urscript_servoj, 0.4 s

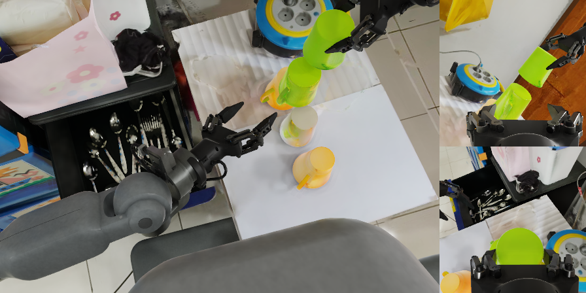R joints 102 33 -148 90 72 -12 -65, 469 -328 280, 17 53 -83, 93 -35 -3, 74. L joints 11 -50 53 -126 -90 0 -30, 377 -166 221, 50 -84 -22, -63 -53 57, 89. Camera 105 -20 982, 28 -7 -96, -25 -97 0
servoj([1.7884, 0.5753, -2.5913, 1.5753, 1.2607, -0.2064, -1.1432]) # right
rq_move(44) # right
servoj([0.1865, -0.8740, 0.9213, -2.1952, -1.5687, -0.0023, -0.5172]) # left
rq_move(1) # left

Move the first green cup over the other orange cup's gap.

servoj([1.5123, 0.5996, -2.4268, 1.2963, 1.2591, -0.0471, -1.2552]) # right
rq_move(73) # right
servoj([0.0984, -1.0881, 1.0109, -2.0824, -1.3186, 0.1949, -0.7050]) # left
rq_move(0) # left
